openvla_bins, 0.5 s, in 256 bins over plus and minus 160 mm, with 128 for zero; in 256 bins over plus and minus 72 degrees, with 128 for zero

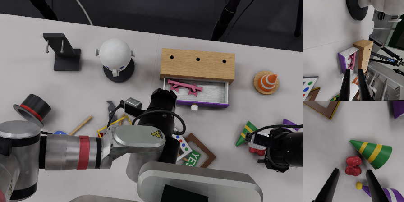R 338 143 902, -29 15 94, 29 -93 24, 62. L 46 -4 869, 24 -50 83, 6 -85 -52, 15. Camera 934, 0 -24 -97

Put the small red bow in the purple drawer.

126 129 134 128 128 128 59 128 128 128 128 128 128 46
